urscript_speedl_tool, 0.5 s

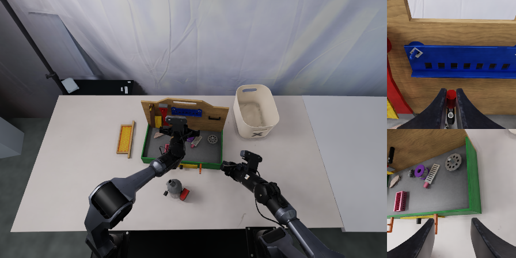R 159 814 280, -36 69 62, 85 52 -8, 39. L -36 794 468, 8 43 90, 100 0 -9, 10. Camera 988, 2 88 48, 100 -2 0

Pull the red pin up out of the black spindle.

speedl(in_tool([0.026, -0.031, 0.043, -0.09, -0.09, -0.08]), a=5) # right
rq_move(118) # right
speedl(in_tool([-0.010, -0.030, -0.079, 0.00, 0.00, 0.00]), a=5) # left
rq_move(255) # left
